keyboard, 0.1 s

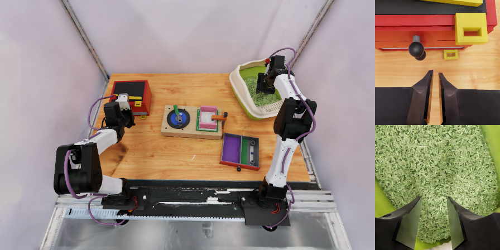R 398 766 657, 8 83 56, 99 0 -15, 37. L -304 772 501, 4 55 84, 100 -5 -1, 9. Camera 854, -1 86 50, 100 2 0

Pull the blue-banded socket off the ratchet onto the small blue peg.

R> a5 r22 i1 q1 L> d8 k2 l1 z12
